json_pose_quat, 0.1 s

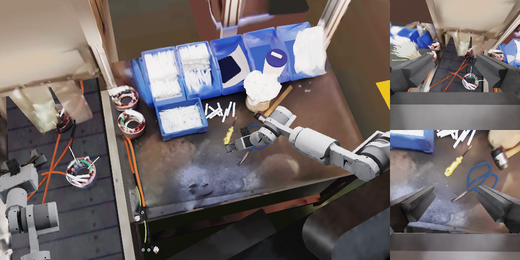R 505 -227 127, 31 -4 -95, -14 -99 0, 74. L 701 479 389, 76 0 -65, -2 -100 -3, 74. Base. Camera 108 181 1506, 35 -18 -92, -46 -89 0
{"right": {"position": [0.505, -0.227, 0.127], "rotation": [0.011, 0.985, -0.070, 0.157], "gripper": 0.074}, "left": {"position": [0.701, 0.479, 0.389], "rotation": [0.009, -0.907, 0.017, -0.420], "gripper": 0.074}, "base": [0.000, 0.000, 0.000]}

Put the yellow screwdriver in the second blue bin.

{"right": {"gripper": 0.072}, "left": {"rotation": [0.009, -0.907, 0.018, -0.420]}}
